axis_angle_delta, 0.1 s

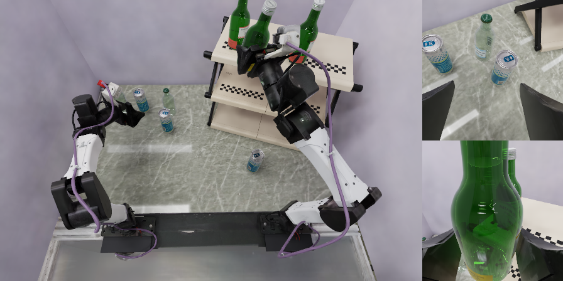R 358 -113 553, 91 28 30, 31 -95 -7, 60. L 400 291 231, 79 -56 -26, -55 -83 10, 86. Camera -173 13 949, 51 -3 -86, -2 -100 2

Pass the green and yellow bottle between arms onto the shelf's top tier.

right position: 3.0 -4.6 2.3; rotation: 0.11 0.01 -0.99 14.7; gripper: 2.0
left position: 2.0 5.1 -3.3; rotation: -0.09 -0.51 0.85 10.7; gripper: 8.6
